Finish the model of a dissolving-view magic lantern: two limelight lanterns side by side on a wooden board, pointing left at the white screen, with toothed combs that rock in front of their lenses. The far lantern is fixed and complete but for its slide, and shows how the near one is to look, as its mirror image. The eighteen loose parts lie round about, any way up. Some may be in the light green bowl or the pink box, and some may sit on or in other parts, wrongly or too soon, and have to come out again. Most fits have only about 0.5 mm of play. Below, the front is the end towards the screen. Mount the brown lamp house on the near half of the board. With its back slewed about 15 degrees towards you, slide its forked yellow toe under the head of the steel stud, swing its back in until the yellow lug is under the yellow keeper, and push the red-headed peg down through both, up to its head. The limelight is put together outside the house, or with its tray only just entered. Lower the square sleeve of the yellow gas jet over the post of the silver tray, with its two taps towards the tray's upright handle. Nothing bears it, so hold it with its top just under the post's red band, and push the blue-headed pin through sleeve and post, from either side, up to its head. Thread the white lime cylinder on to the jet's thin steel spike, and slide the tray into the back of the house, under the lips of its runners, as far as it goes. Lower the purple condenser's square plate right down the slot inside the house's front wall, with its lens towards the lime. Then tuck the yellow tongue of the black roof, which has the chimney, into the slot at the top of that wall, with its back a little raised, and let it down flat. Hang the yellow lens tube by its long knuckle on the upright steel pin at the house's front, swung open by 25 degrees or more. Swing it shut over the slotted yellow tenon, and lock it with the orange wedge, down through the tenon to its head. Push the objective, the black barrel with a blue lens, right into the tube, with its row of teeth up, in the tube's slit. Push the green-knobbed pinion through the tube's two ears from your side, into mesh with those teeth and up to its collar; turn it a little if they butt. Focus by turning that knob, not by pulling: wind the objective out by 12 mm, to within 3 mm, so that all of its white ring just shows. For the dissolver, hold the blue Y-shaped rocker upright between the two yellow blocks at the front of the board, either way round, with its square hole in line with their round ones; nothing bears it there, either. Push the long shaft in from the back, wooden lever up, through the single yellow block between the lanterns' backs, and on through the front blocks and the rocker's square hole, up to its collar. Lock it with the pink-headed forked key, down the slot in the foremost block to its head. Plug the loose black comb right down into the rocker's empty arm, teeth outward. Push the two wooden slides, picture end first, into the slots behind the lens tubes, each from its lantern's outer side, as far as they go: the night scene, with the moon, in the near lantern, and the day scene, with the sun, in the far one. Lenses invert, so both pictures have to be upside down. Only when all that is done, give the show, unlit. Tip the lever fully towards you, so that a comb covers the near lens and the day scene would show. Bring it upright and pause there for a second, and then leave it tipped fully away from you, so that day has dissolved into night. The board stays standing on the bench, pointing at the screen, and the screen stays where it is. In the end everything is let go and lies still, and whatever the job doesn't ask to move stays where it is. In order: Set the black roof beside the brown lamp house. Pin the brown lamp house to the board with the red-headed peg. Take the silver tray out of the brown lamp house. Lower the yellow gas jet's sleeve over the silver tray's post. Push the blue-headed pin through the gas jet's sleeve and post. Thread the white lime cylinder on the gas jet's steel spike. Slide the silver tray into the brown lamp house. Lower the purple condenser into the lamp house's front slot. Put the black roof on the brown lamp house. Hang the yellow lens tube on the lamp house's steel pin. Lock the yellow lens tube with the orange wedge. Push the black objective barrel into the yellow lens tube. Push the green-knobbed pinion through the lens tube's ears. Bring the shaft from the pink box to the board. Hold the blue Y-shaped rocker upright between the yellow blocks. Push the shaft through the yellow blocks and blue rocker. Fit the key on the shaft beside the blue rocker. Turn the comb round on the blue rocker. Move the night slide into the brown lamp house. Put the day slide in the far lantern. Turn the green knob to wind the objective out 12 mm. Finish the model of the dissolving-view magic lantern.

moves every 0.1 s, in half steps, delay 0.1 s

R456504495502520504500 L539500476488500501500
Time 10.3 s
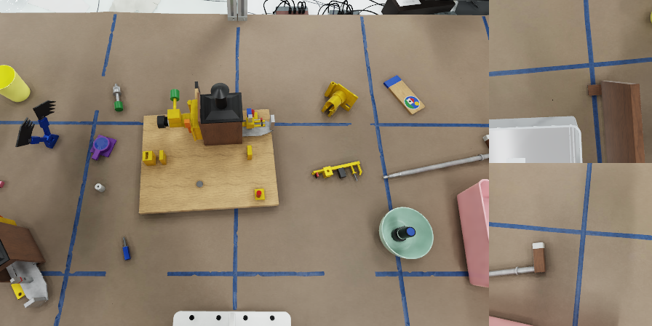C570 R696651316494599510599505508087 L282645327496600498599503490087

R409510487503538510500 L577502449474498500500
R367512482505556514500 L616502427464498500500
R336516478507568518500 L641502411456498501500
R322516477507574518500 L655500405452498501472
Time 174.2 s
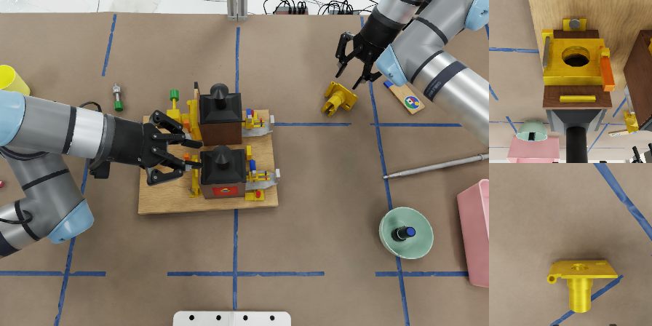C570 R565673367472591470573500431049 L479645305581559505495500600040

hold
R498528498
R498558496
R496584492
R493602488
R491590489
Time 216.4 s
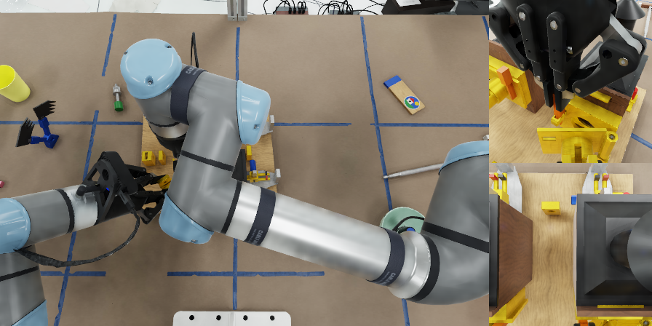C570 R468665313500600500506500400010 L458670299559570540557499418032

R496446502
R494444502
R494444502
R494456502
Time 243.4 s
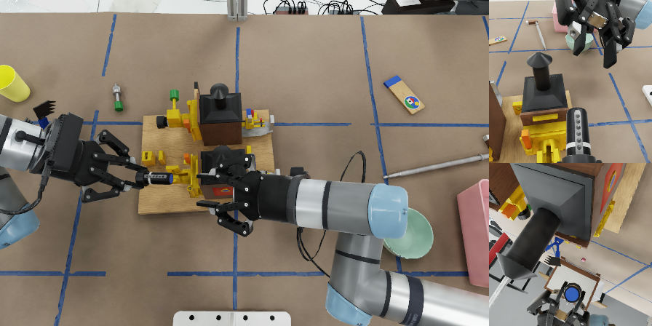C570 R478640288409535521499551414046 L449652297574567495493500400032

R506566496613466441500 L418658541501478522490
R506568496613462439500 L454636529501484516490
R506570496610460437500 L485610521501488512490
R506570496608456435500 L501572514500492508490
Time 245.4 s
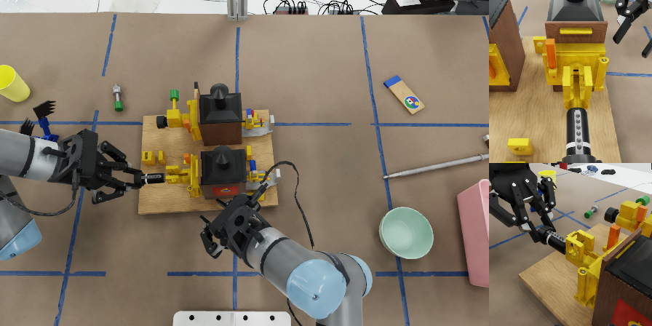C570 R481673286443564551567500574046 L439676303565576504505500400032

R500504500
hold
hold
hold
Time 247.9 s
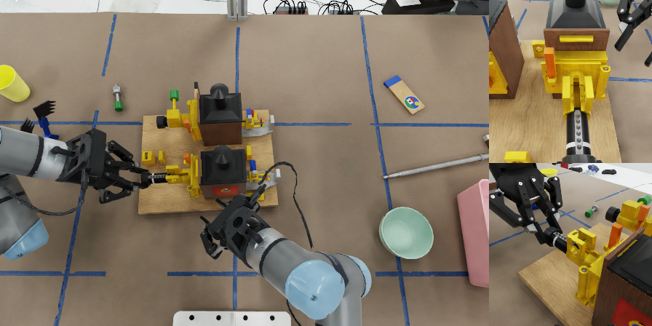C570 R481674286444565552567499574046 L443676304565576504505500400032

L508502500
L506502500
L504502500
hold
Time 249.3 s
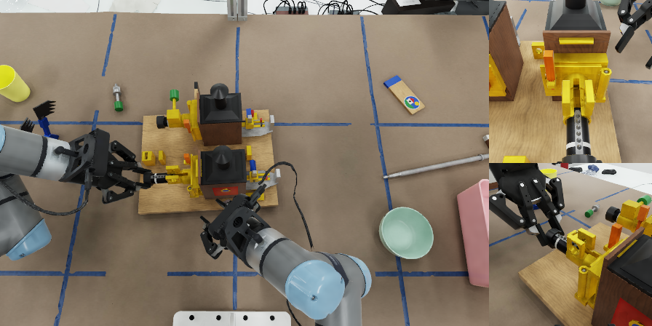C570 R481674286444565552567499574046 L445677304565576504505500400032

L520500501
L520500501
L522500501
L518500501
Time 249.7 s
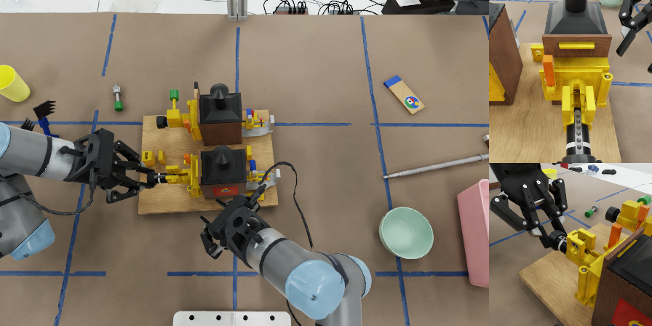C570 R481674286444565552567499574046 L447677304565576504505500400032

L516500501
L516500501
L516500501
L516500501
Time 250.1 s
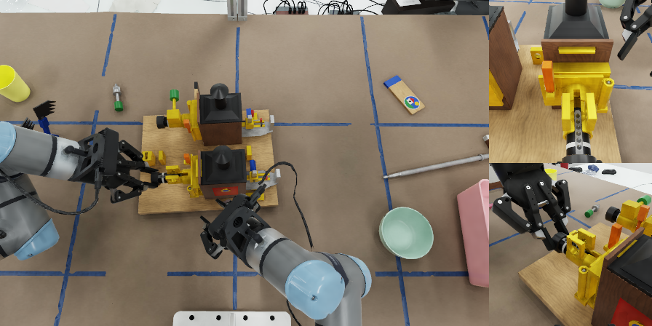C570 R481674286444565552567499574046 L449677304565576504505500400032

L514500501
L510500499
L510500499
L508500500
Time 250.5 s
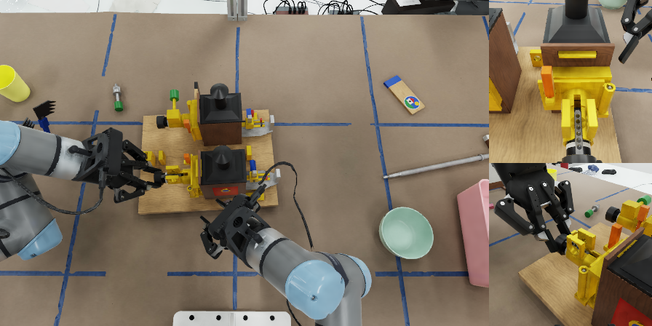C570 R481674286444565552567499574046 L451677304565576504505500400032

L508500500
L508498500
L510498499
L510498501
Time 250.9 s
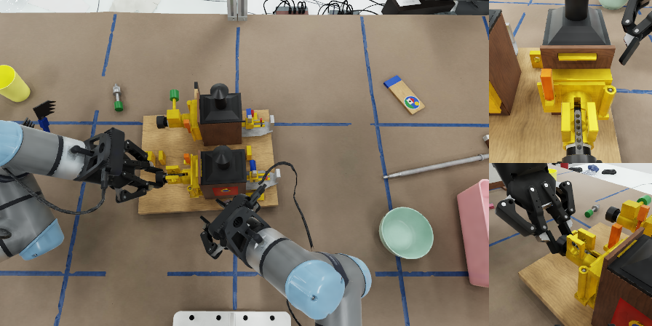C570 R481674286444565552567499574046 L452677304565576504505500400032

L510498501
L510498501
L508500500
L508500500
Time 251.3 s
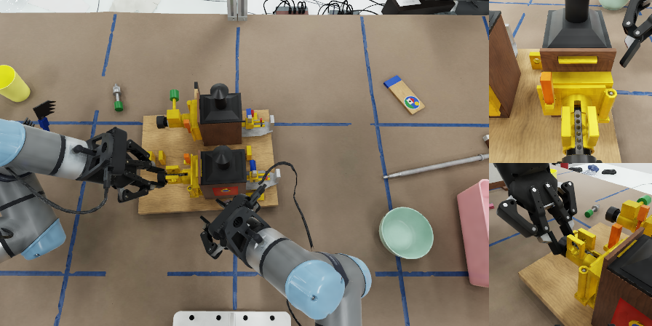C570 R481674286444565552567499574046 L453676304565576504505500400032

L508500500
L508500500
L508500500
L506500500
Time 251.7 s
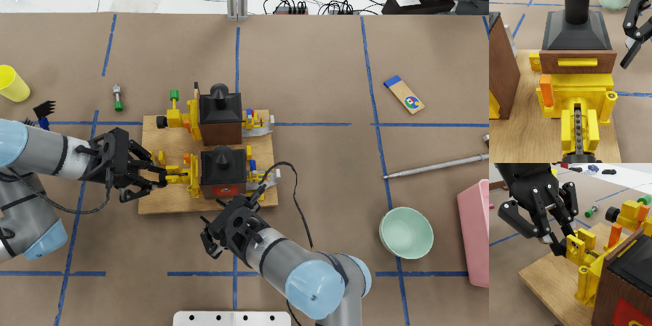C570 R481674286444565552567499574046 L453676304565576504505500400032

L504500500
hold
hold
hold
L502498500500500500514
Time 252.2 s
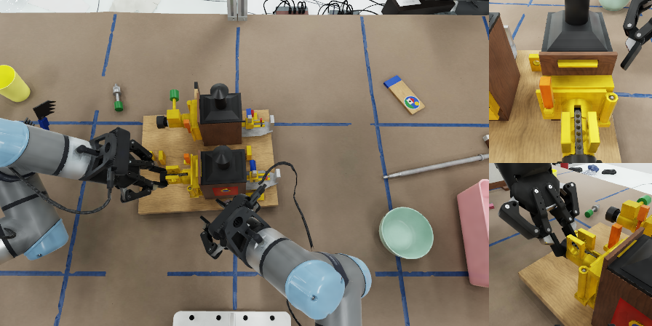C570 R481674286444565552567499574046 L454676304565576504505500400032

L502498500500500500514
L502498500500500500514
L502498500500500500514
L502498500500502498511
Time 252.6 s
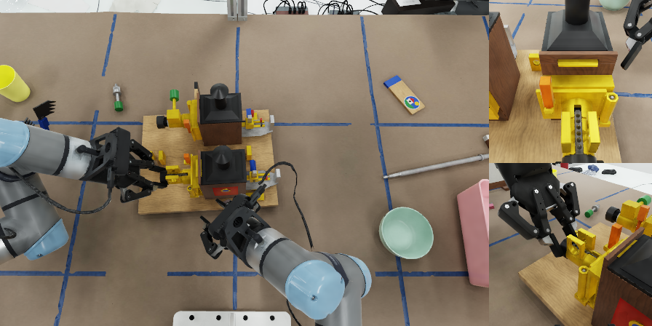C570 R481674286444565552567499574046 L454677304565576504505500400040

hold
hold
hold
hold
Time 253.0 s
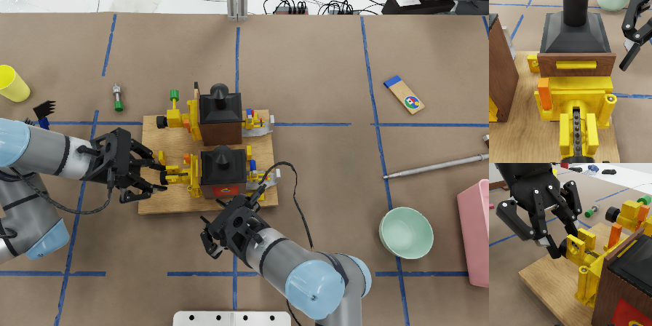C570 R481674286444565552567499574046 L454676304565576503505500400046

hold
hold
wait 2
R546502501490502497500 L482480499
R594504502479506491500 L466460498
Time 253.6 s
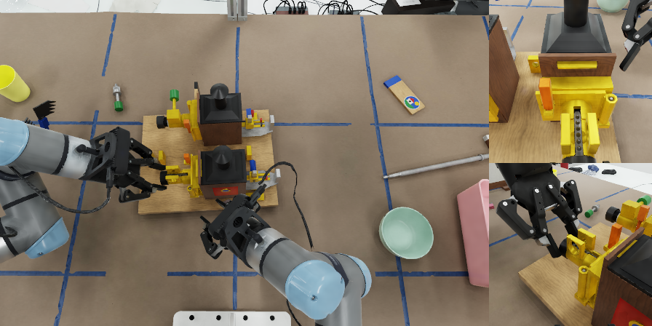C570 R481674286444565552567499574046 L454676304566575503504500400046

R636506504469508488500 L448450505496492504500
R667506504463510486500 L437446514492484506500
R681506505461510484500 L429470544481456517500
R689506505459510484500 L424494573472432528500
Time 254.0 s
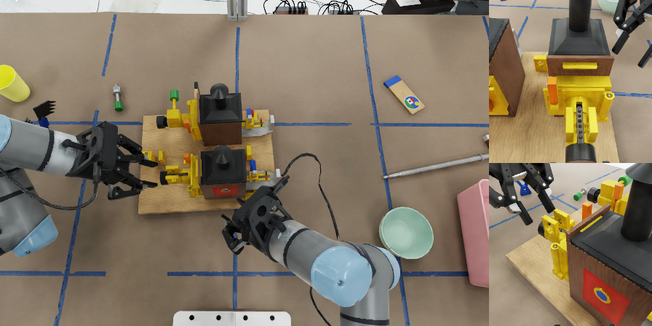C570 R492675286447571547569503573046 L450672305565576504506500400046

R692506502459510482500 L422514595464412534500
R692506502457512483500 L420528609460400538500
R694506502457512483500 L417534619462388538494
R692504502457512483500 L415536625466380536494
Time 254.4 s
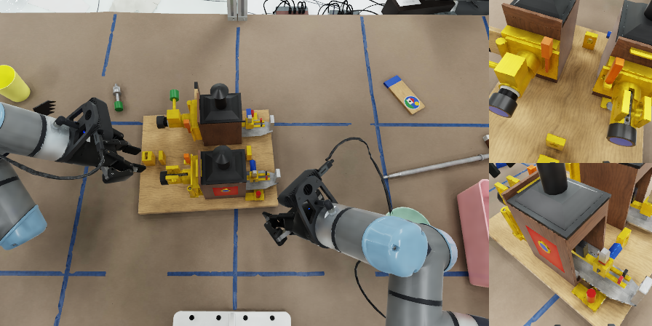C570 R518676287455583534573511568046 L440672315551585512540489409046

R694504502457512485500 L414538629474372532494
R694504502457512485500 L412538632484368527490
R693504504457512485500 L414538629493368522500
R693504504457510483500 L413538625499370520500
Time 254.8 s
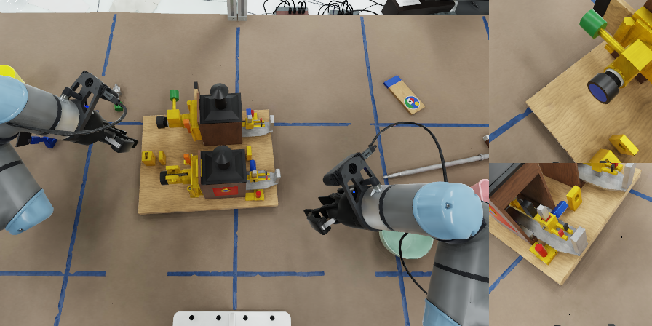C570 R538677288462590522576517562046 L431676329532592520577487437040

R691504511459512482500 L417536619505376518500
R691504517459512482500 L421536615507380518500
R690506527459512480495 L432530598509398515500
R691508537459512478495 L445524581509414511500
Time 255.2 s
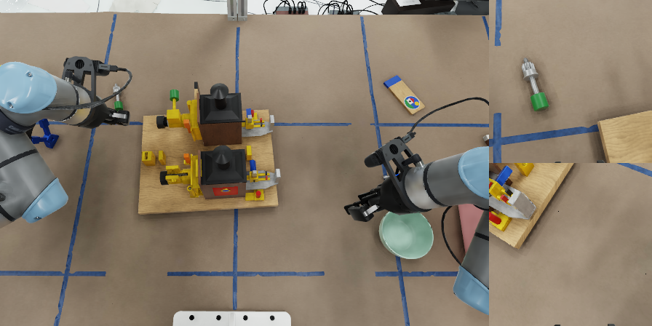C570 R564677289470595506581522555046 L420681346507594532600495492036

R687506547459514478495 L461516554506442508500
R686506553459514476490 L476508534504464506500
R682504561461514476500 L487504519502480504500
R676504568461514476500 L492502508500490502500
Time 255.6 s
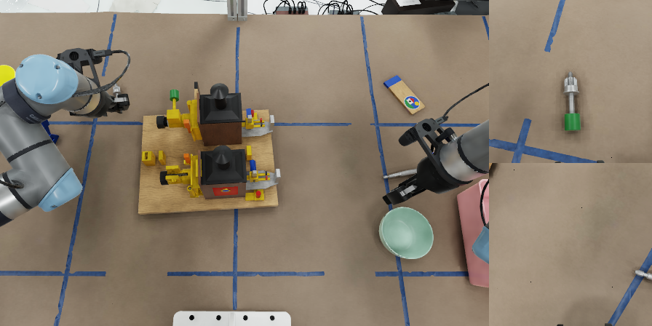C570 R587679294480597490586522546041 L415684353494593535598499520036

R673502576463514476500 L496502504
R671502582463514476504
R668502588464514476505
R664502594464512474505
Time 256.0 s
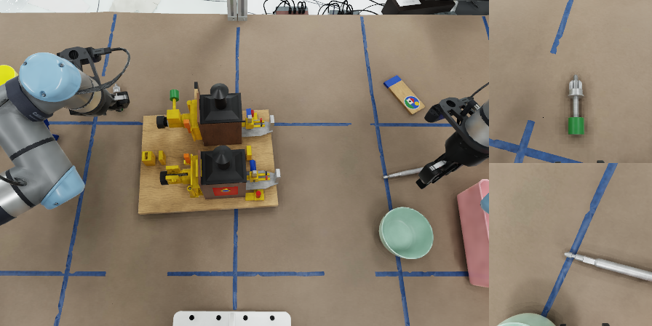C570 R609680303489596476590520538036 L414684354492593535597500523036

R660502599464512474505
R658502603464512474500
R657500605466512474500
R657500607466512474500
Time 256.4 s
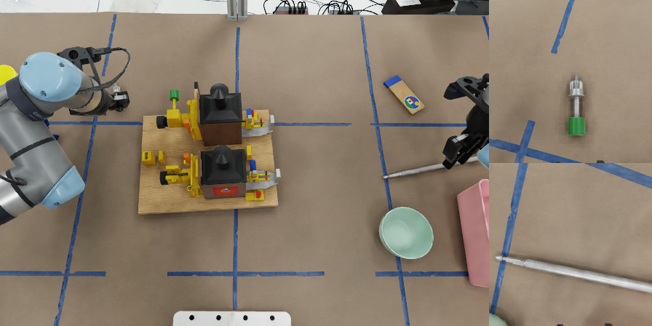C570 R629680315498593462594514531041 L414684354492593535597500523036

R657500607466512472500
R657500607466510472500
R657498607466510472500
R657498607466510472500
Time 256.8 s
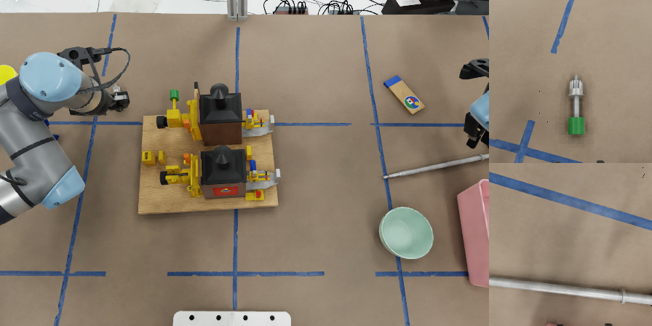C570 R648681328507586450597507525041 L414684354492593535597500523036

R634496590470510476500
R613496575475508481500
R575496550483506487500
R546496529490504493500
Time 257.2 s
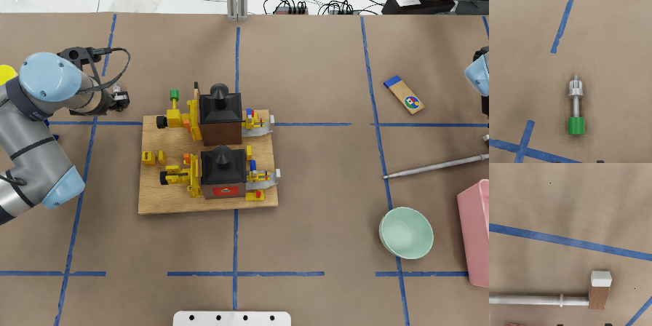C570 R665682340513578439598500520041 L414684354492593535597500523036

R523496517494502496500
R511496509
R504498506
R502498504
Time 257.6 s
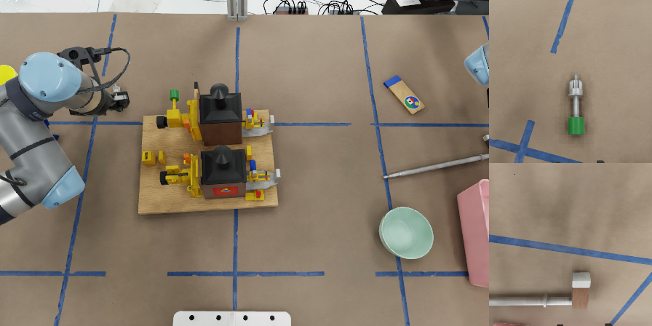C570 R669681342514576436598498519041 L414684354492593535597500523036

hold
hold
hold
hold
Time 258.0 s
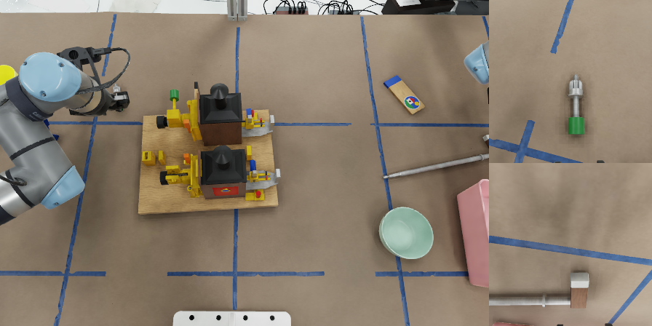C570 R669681343514575436598498519041 L414684354492593535597500523036

hold
L497518518
L492536535
L489554551
L488564563
L490564559
L489560553
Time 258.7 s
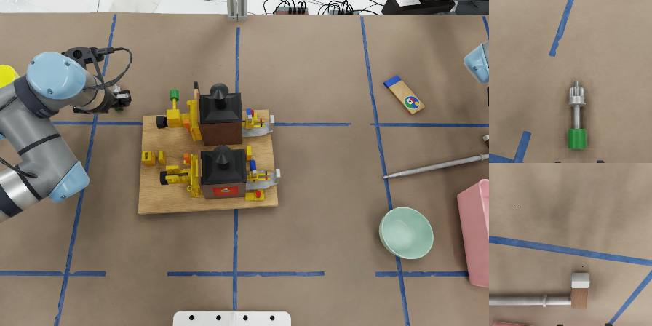C570 R669681343514575436598498519041 L413690359492593535597500523036

L492552541
L494548530
L495536520
L497526514
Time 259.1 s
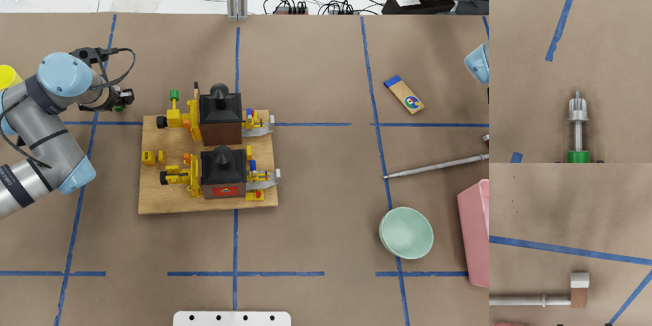C570 R669681343514575436598498519041 L412696364492593535597500523036

L499518510
L500514506
L502510504
L502506502
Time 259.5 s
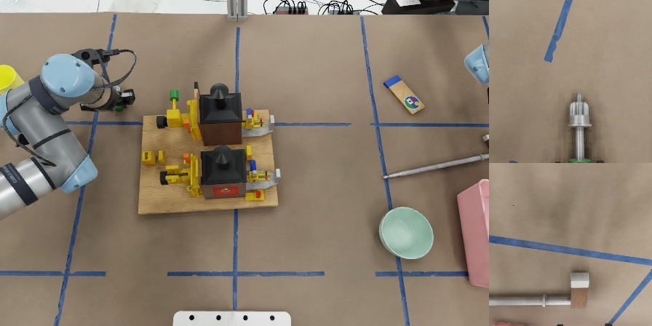C570 R669681343514575436598498519041 L411699366492593535597500523036

L502504502502502500464
L502504500502502500464
L502502500500502500464
hold
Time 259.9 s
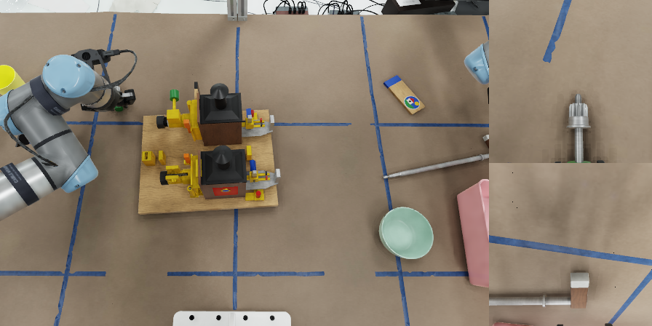C570 R669681343514575436598498519041 L411699366492593535597500523029

L500502500500500500478
L498502498500500500478
L500476498500500500478
L498452498
L505430476500500496490
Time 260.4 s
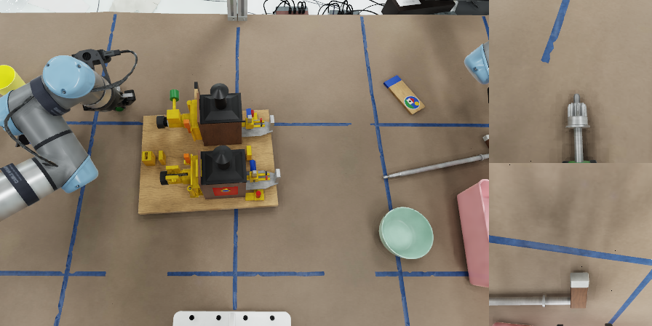C570 R669681343514575436598498519041 L412699366492593535597500522022

L509414455501502490490
L517410419501504482490
L525410386502506474490
L532410364502506470490
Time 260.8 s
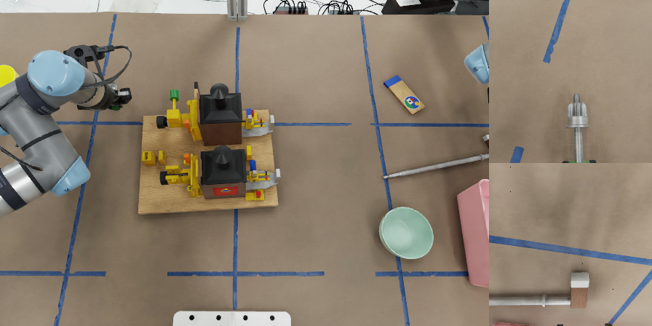C570 R669681343514575436598498519041 L413690361496593536598496521022

L539412345502508466490
L542412339504508466490
L542412337504508464490
L546418337504508464490
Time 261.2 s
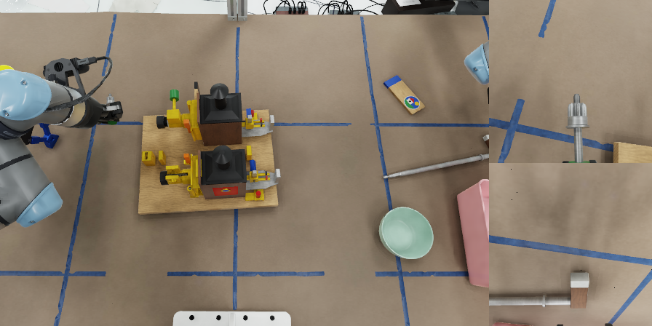C570 R669681343514575436598498519041 L417680344509593537597483518022

L550426339504508464490
L562442338504508464490
L574456335504510462490
L586470339504510462490
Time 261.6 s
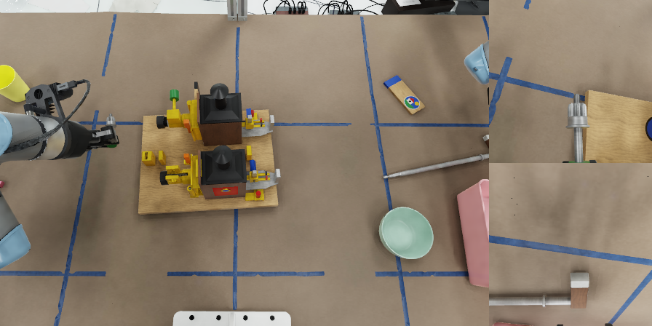C570 R669681343514575436598498519041 L423672324525589538594468514022

L597480340506510460490
L611486345506508460490
L619488349506508460490
L626490356506508460490
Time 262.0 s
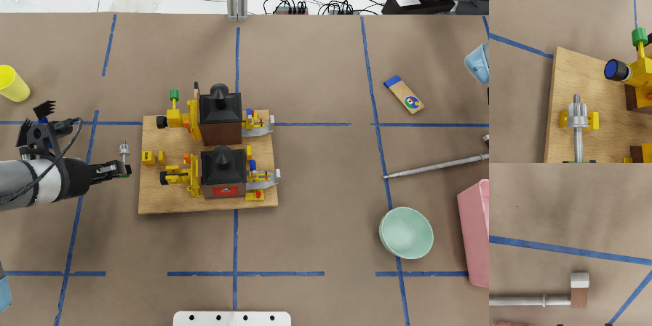C570 R669681343514575436598498519041 L435670305540583538588453509022

L628490364506508460490
L629492372506508462490
L629494380506508462490
L601500420504506470490
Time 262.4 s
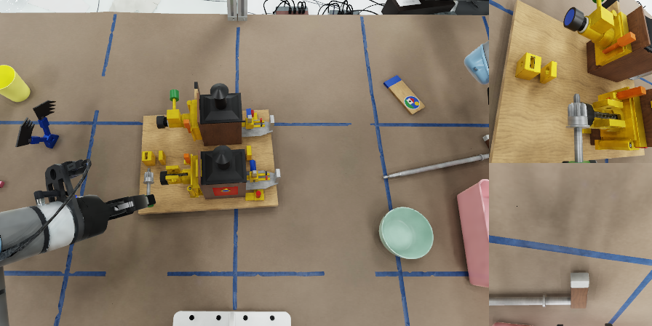C570 R669681343514575436598498519041 L451669288555574538579439504022

L576504459503504478490
L545506485501502486490
L526504498500502492490
L514502501
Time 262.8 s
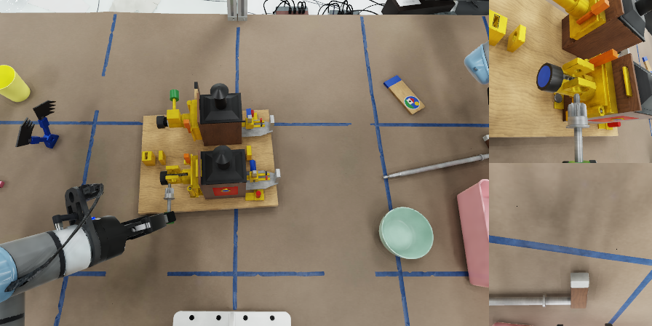C570 R669681343514575436598498519041 L461670281563568538572431502022

L506500502
L502498502
L500498504
hold
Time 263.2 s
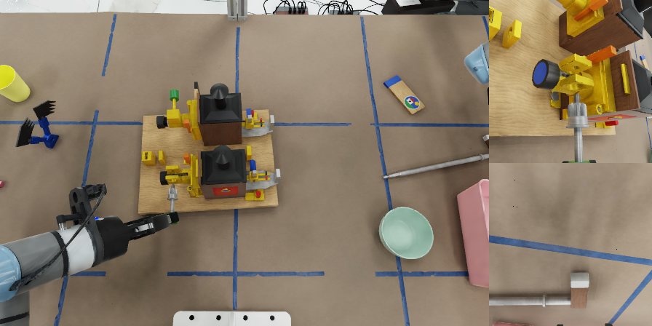C570 R669681343514575436598498519041 L462670281564567537572430502022

hold
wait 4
L500500502502500494490
L500500504501500486490
L498502508501500480490
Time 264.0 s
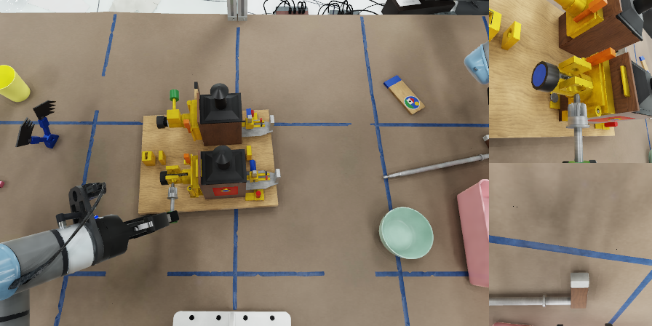C570 R669681343514575436598498519041 L462670281564567537571430502022

L499502510501500478490
L499502512501500482490
L499500512501500488490
L499500512500500492490
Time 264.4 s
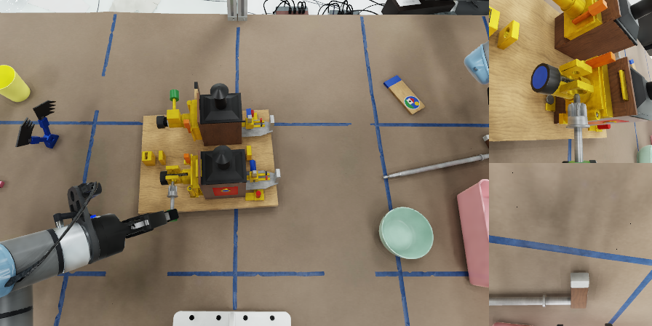C570 R669681343514575436598498519041 L462670282570561538565424501022

L499500512
L499500510
L499500510
L500500508
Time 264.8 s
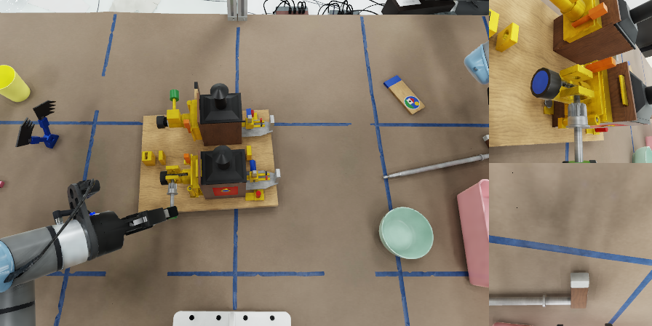C570 R669681343514575436598498519041 L462670284571559538563422502022

L500500508
L500500508
L500500508
L500500508
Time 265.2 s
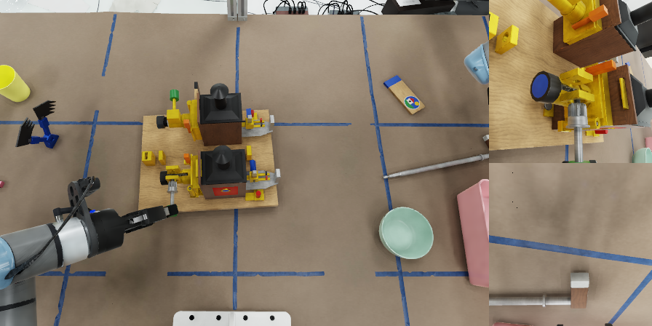C570 R669681343514575436598498519041 L462670284572559538563422502022

L500500508
L500500506
L498500506
L498500508
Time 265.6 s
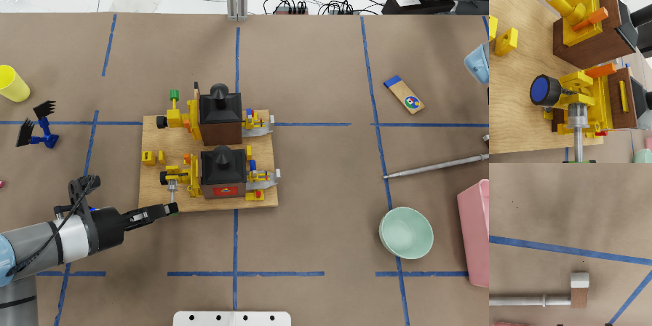C570 R669681343514575436598498519041 L462670286572559538563422502022

L498500508
L500500508
L500502506
L500502504
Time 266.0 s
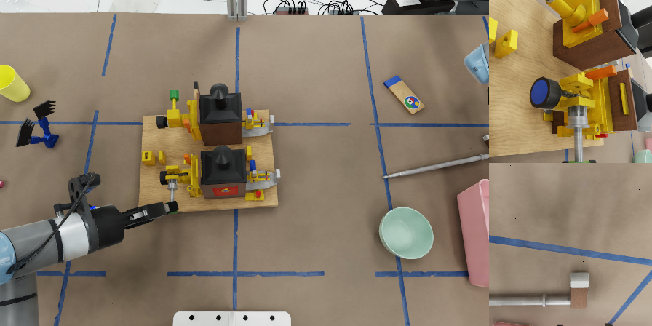C570 R669681343514575436598498519041 L462670286572559538563422502022

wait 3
L500500502
L498500504
L498498506
L498498508
L498500508500500508490
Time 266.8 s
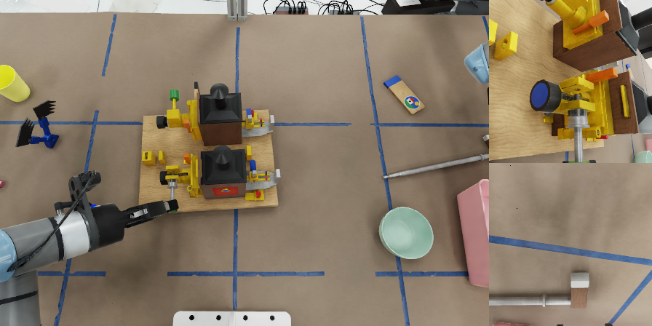C570 R669681343514575436598498519041 L462670287572559538563422502022

L498500508501500514490
L500502508501500516490
L500500508501500518490
L500500508499500520490
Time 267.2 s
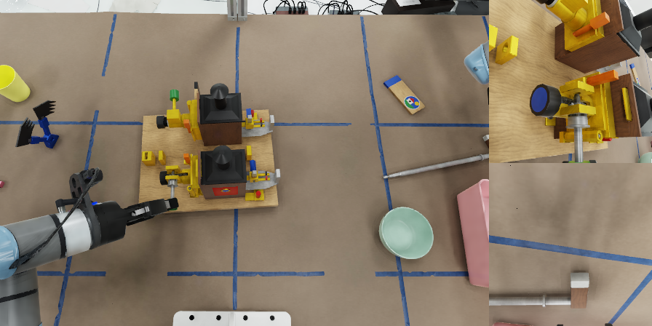C570 R669681343514575436598498519041 L461670288570561538565424501022

L498500508499500520490
L498500506499500518490
L498500506499500518490
L498500508501500516490
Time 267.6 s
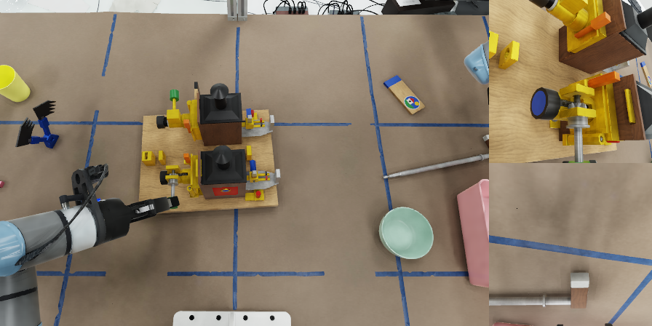C570 R669681343514575436598498519041 L462670289564567537572430502022

L498500508501498516490
L498500508501498512490
L496500508500498508490
L496498506
